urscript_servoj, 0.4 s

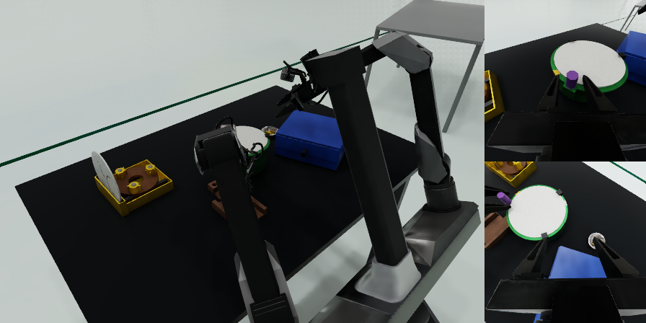R joints 18 88 -76 4 12 -22, 462 -167 176, 61 50 -62, 64 -77 1, 79. L joints -34 107 -47 -67 -2 15, 451 61 116, 78 -57 -26, -59 -81 0, 39. Camera -218 593 694, 61 -53 -59, -66 -75 0
servoj([0.3180, 1.5364, -1.3350, 0.0678, 0.2080, -0.3876]) # right
rq_move(39) # right
servoj([-0.5957, 1.8685, -0.8222, -1.1705, -0.0338, 0.2554]) # left
rq_move(148) # left

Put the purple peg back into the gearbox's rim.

rq_move(38) # right
servoj([-0.6093, 1.7562, -0.7456, -1.1402, -0.0227, 0.2561]) # left
rq_move(129) # left
